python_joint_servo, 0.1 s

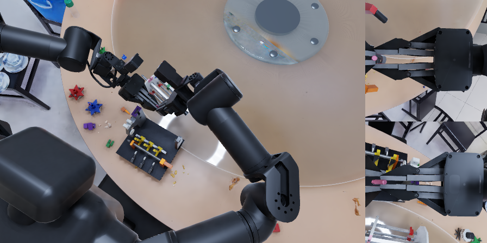R joints -79 -40 74 -112 -51 61 57, 363 -15 279, -32 54 -78, 95 13 -30, 14. L joints 81 121 66 -120 84 18 -25, 358 19 276, -5 -86 -51, -95 -12 30, 6. Camera 162 -221 1010, 26 16 -95, 52 -85 0
right.servo_j([-1.382, -0.705, 1.298, -1.946, -0.893, 1.066, 0.996])
right.gripper.move(0.014)
left.servo_j([1.422, 2.118, 1.153, -2.090, 1.468, 0.312, -0.443])
left.gripper.move(0.006)

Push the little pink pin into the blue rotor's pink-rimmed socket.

right.servo_j([-1.385, -0.706, 1.298, -1.942, -0.892, 1.066, 0.999])
right.gripper.move(0.021)
left.gripper.move(0.000)
